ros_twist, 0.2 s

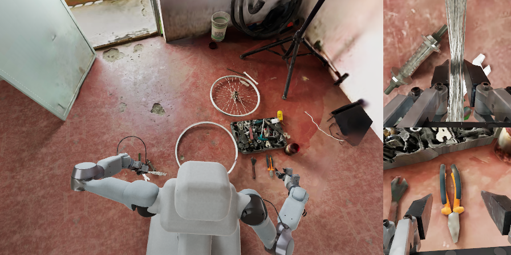R 292 -618 153, 68 0 -73, 0 -100 0, 58. L 221 389 79, -6 -36 -93, -99 11 2, 15. Camera -21 31 1557, 40 2 -92, 6 -100 0

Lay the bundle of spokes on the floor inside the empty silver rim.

right_twist: {linear: {x: 0.000, y: 0.000, z: 0.000}, angular: {x: 0.00, y: 0.00, z: 0.00}}
right_gripper: {position: 0.058}
left_twist: {linear: {x: 0.035, y: -0.116, z: 0.198}, angular: {x: -0.02, y: -0.01, z: -0.40}}
left_gripper: {position: 0.000}
